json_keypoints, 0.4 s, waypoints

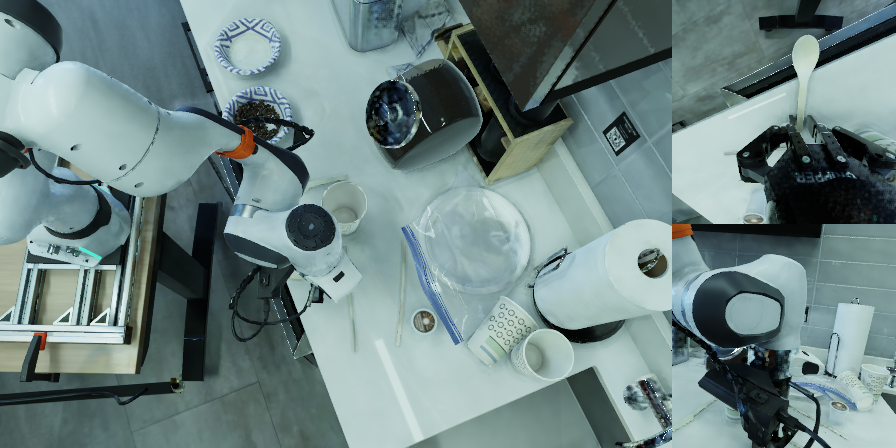R 490 -113 13, 0 0 -100, 2 100 0, 28. Camera 533 -333 1071, -1 30 -95, 100 2 0
{"arm": {"points": [490.5, -113.1, 132.8, 489.5, -136.9, 12.7, 490.5, -89.0, 12.8]}}

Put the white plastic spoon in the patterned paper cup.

{"arm": {"points": [491.8, -113.4, 133.4, 491.0, -136.0, 13.3, 492.0, -90.6, 13.4]}}
